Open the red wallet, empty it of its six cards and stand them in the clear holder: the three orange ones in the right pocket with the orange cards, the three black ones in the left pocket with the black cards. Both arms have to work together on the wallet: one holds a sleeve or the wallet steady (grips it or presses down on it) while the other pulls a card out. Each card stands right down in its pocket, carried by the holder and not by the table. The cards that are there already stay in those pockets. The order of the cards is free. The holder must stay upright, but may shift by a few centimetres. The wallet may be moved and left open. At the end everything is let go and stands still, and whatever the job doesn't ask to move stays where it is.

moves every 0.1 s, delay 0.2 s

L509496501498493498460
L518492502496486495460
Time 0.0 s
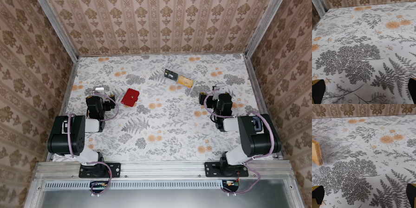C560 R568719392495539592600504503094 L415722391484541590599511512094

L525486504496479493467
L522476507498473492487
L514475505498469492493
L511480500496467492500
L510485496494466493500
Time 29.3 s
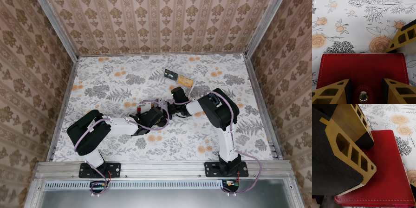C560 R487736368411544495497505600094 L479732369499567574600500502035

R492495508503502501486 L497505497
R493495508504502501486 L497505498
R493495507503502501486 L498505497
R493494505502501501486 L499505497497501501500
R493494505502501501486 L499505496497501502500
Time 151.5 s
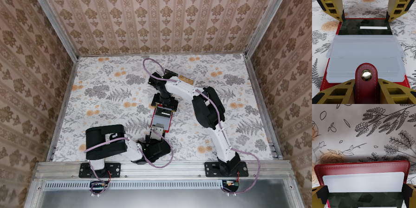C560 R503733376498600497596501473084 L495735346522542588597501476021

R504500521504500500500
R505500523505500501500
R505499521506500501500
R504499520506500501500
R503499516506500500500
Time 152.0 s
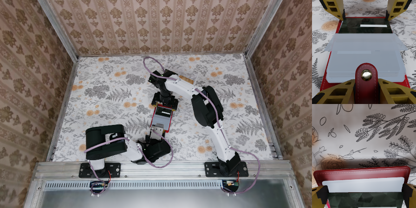C560 R504734378498600494596500473084 L495735346522542588597501476021

R498500509504500501500
R495501505503500501500
R494501505503500501500
R494501504503500501500
R494502504
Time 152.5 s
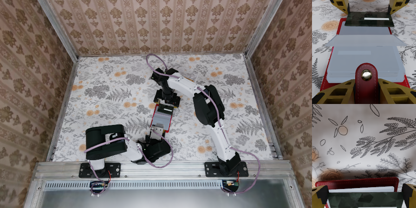C560 R506733381499600497596500472084 L495735346522542588597501476021

R495502504
R495502503
R495502503
R495502503
R495502503
R495502503
R496491505506501500500
R497480505509501498500
R498469505511502496500
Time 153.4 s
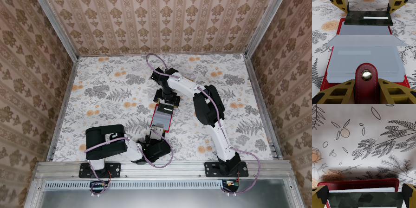C560 R506733382499600499596501472084 L495735346522542588597501476021

R498458504513503496500
R497454508517504495500
R500455509519505494500
R500456512521505493500
R500457514522506493500
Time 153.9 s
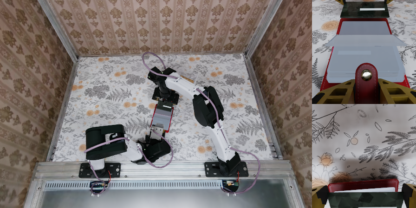C560 R505728385505599511596498472084 L495735346522542588597501476021

R499457516524506493500
R500457517524506493500
R499456518525506493500
R498455520526507494500
R498456520526507494500
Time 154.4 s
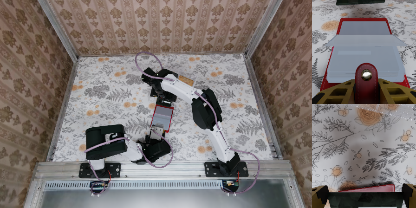C560 R504721390518593531595492468084 L495735346522542588597501476021

R499460519526507493500
R500467519526506493500
R500474518525506492500
R499479518525506492500
R499483518526507491500
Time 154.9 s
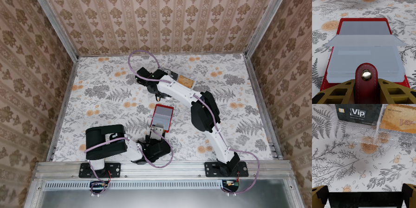C560 R503711396529580553592492462084 L495735346522542588597501476021

R498487518526507491500
R498491518525506490500
R499492517525506490500
R500492516525506490500
R499491515525506490500
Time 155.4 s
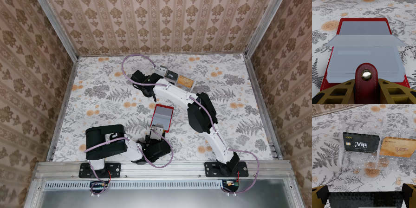C560 R502705402539559571590493456084 L495735346522542588597501476021

R498491514525506489500
R497491514524505489500
R497491513524505488500
R500496512518504491500
R502500511513503494500
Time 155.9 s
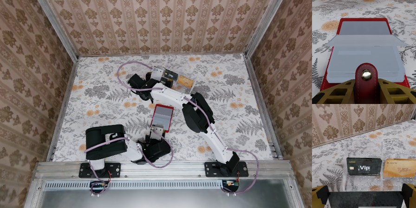C560 R502703409548534581586496450084 L495735346522542588597501476021

R504503510508502497500
R506505510505502498500
R506506508504502499500
R507505507503502499500
R508508506502502498500
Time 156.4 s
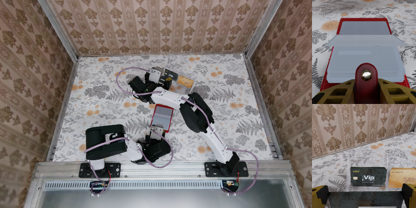C560 R501704412550522584586497450084 L495735346522542588597501476021

R508509505502502498500
R508510506502502498500
R508511506
R507509504
R506508502
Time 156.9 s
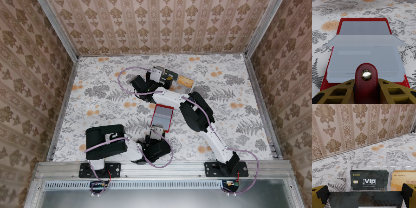C560 R502705414550521584586498449084 L495735346522542588597501476021

R505506501
R505506500
R505506500
R505507500
R505507500
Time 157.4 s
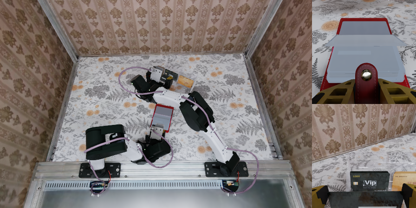C560 R503705415550521584586498449084 L495735346522542588597501476021

R505506500
R505507500
R505507500
R505507500
R505506500
R505506500
R505506500
R505505500
R505504500
R505504500
